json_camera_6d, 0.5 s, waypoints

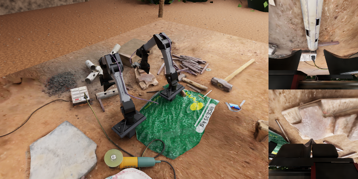R 127 -161 1601, -2 81 59, -9 -59 80, 0. L -258 -19 1416, 0 79 61, 42 55 -72, 87. Camera 966, 0 -79 -61
{"right": {"position": [0.127, -0.161, 1.601], "rotation": [-0.996, 0.035, -0.082, -0.087, -0.590, 0.803], "gripper": 0.000}, "left": {"position": [-0.258, -0.019, 1.416], "rotation": [0.909, -0.251, 0.334, 0.417, 0.553, -0.721], "gripper": 0.087}}

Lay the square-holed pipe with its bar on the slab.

{"right": {"position": [0.127, -0.161, 1.601], "rotation": [-0.996, 0.035, -0.082, -0.087, -0.590, 0.803], "gripper": 0.000}, "left": {"position": [-0.258, 0.049, 1.469], "rotation": [0.912, -0.246, 0.327, 0.409, 0.547, -0.730], "gripper": 0.087}}
